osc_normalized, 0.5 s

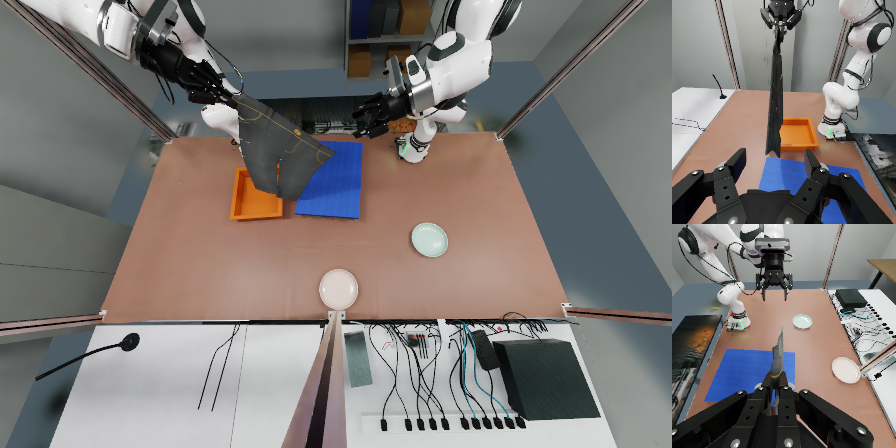R 380 -262 692, 2 72 -70, 100 -1 1, 11. L 362 77 590, 1 -88 -48, -100 -2 2, 77. Camera 869 25 1051, -34 -2 -94, 0 100 -2

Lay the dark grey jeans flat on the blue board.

[-0.016, 0.016, 0.016, 0.012, 0.005, 0.006, 1.00, 0.000, -0.002, 0.001, 0.006, -0.002, -0.003, -0.74]
